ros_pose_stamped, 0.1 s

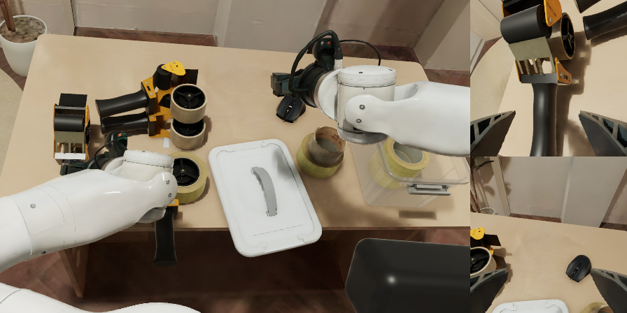R 566 -16 299, 79 14 -60, 22 -97 6, 85. L 419 376 108, 48 51 -71, 24 -86 -45, 61. Camera -33 203 853, 57 -14 -81, 0 -99 17
right_pose: {position: {x: 0.5664, y: -0.0155, z: 0.2988}, orientation: {x: -0.886, y: -0.115, z: -0.448, w: 0.022}}
right_gripper: {position: 0.0850}
left_pose: {position: {x: 0.4189, y: 0.3756, z: 0.1081}, orientation: {x: -0.924, y: -0.054, z: -0.276, w: 0.260}}
left_gripper: {position: 0.0610}

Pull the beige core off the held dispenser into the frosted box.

right_pose: {position: {x: 0.5665, y: -0.0158, z: 0.2988}, orientation: {x: -0.886, y: -0.115, z: -0.448, w: 0.022}}
right_gripper: {position: 0.0854}
left_pose: {position: {x: 0.4183, y: 0.3747, z: 0.1070}, orientation: {x: -0.924, y: -0.055, z: -0.276, w: 0.260}}
left_gripper: {position: 0.0616}
